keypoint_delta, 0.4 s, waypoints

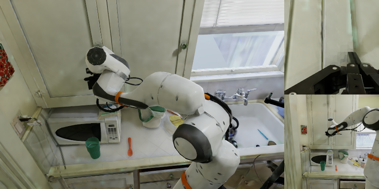R -233 493 838, -21 63 75, -97 -1 -26, 0. Camera 1077, 0 61 79, 100 0 0

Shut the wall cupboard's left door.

R506495500499498500508498503
